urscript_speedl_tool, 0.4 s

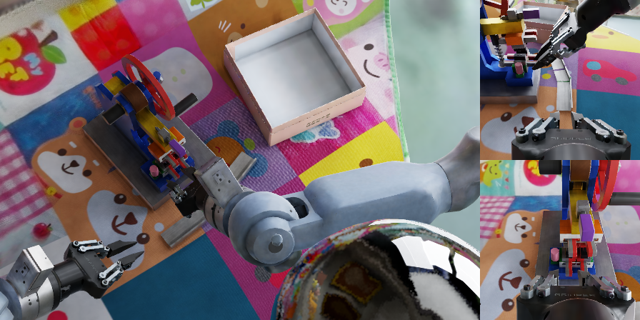R -108 1044 407, -48 71 52, 75 1 67, 29. L -170 1046 281, 60 64 48, 63 -1 -77, 19. Camera 1113, 0 92 39, 100 0 0

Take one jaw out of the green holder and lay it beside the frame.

speedl(in_tool([0.002, 0.000, 0.023, 0.00, 0.00, 0.00]), a=5) # right
rq_move(182) # right
speedl(in_tool([0.000, 0.000, 0.000, 0.00, 0.00, 0.00]), a=5) # left
rq_move(208) # left
